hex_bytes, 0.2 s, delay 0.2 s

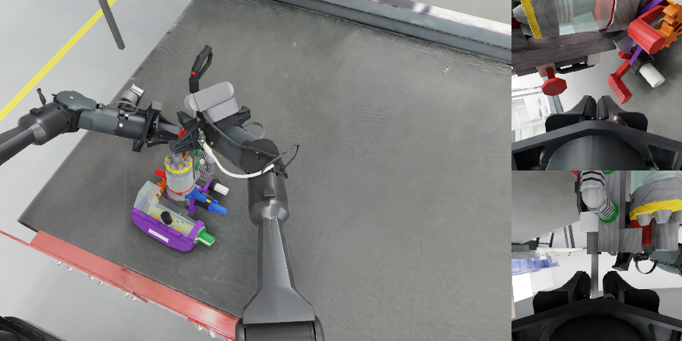R -123 555 439, -62 34 71, -78 -17 -60, 13. L -173 667 469, 87 49 8, -49 87 -4, 0. Camera 760, 0 87 49, 100 0 0

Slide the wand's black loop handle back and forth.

82373E85E7FD7F7913D867EF7FF803800800800FFF
